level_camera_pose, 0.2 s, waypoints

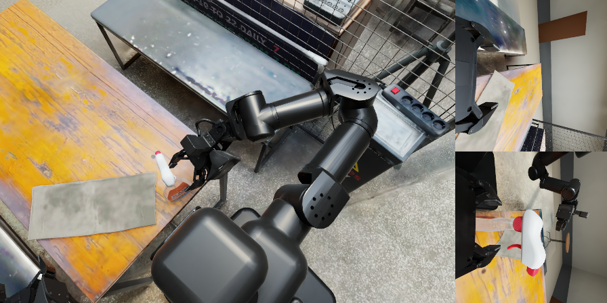R -149 828 236, -71 50 -50, -58 -1 81, 82. L -547 806 -8, -56 25 79, 81 0 58, 105. Camera 954, 0 93 37, 100 0 0
R463707309429550450442499581082 L363701248444525579581500558105

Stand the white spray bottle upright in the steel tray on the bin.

R461709307430551450441499581081
